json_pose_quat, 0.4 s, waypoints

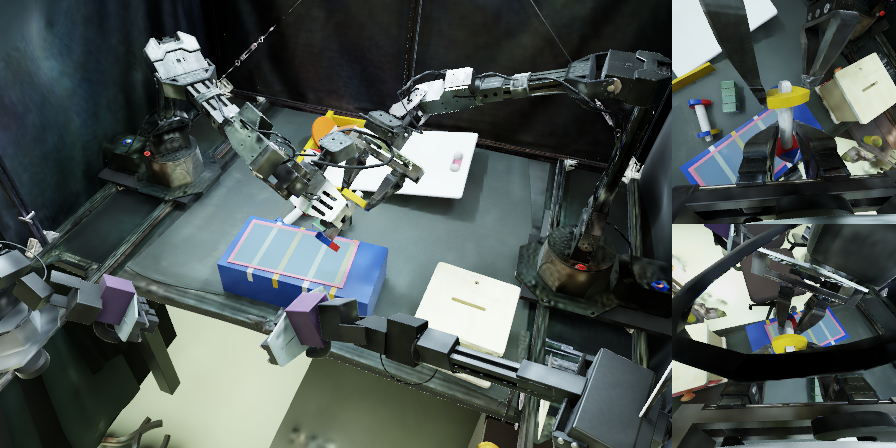R -136 -56 209, -74 32 -59, 31 94 13, 48. L -173 -37 175, 46 -38 -80, -50 -86 13, 17. Camera -799 -279 800, 68 27 -68, 37 -93 0
{"right": {"position": [-0.136, -0.056, 0.209], "rotation": [0.433, -0.110, -0.885, -0.129], "gripper": 0.048}, "left": {"position": [-0.173, -0.037, 0.175], "rotation": [0.138, 0.922, -0.228, 0.281], "gripper": 0.017}}

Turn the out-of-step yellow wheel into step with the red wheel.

{"right": {"position": [-0.115, -0.065, 0.227], "rotation": [0.431, -0.113, -0.885, -0.135], "gripper": 0.004}, "left": {"position": [-0.177, -0.035, 0.174], "rotation": [0.138, 0.922, -0.231, 0.277], "gripper": 0.000}}
